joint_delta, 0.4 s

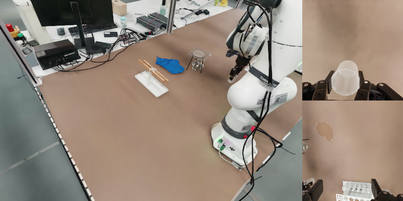R joints 17 -17 6 -131 21 121 12, 430 -275 333, 0 31 -95, 1 -95 -31, 88. L joints -25 12 -34 -144 14 152 -70, 229 126 62, -1 1 -100, 1 -100 -1, 46. Camera -54 1136 774, 47 -45 -76, -63 -77 7

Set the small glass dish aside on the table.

L479534528505550526463466
